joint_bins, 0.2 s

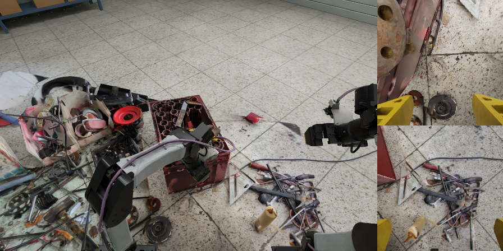R joints -13 78 98 -82 -7 -12, 282 -355 489, 48 1 -88, 1 -100 0, 94. L joints -42 100 82 -59 2 9, 272 59 306, 14 -17 -97, -78 -63 0, 54. Camera -128 74 1007, 67 2 -74, 1 -100 -2

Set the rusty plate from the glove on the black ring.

128 128 128 128 128 128 255 133 149 176 105 126 119 147
